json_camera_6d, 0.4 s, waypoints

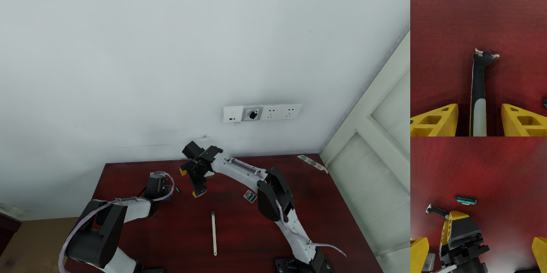R -71 211 823, -41 61 67, 52 77 -38, 94. L -208 263 901, 0 2 100, 100 -7 1, 37. Camera 846, -3 -68 -73
{"right": {"position": [-0.071, 0.211, 0.823], "rotation": [0.750, -0.192, 0.633, 0.517, 0.766, -0.381], "gripper": 0.094}, "left": {"position": [-0.208, 0.263, 0.901], "rotation": [-0.067, -0.997, 0.024, 0.998, -0.067, 0.007], "gripper": 0.037}}

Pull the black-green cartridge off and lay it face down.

{"right": {"position": [-0.073, 0.210, 0.822], "rotation": [0.747, -0.192, 0.636, 0.517, 0.769, -0.376], "gripper": 0.094}, "left": {"position": [-0.212, 0.253, 0.867], "rotation": [-0.069, -0.996, 0.048, 0.997, -0.069, 0.020], "gripper": 0.060}}
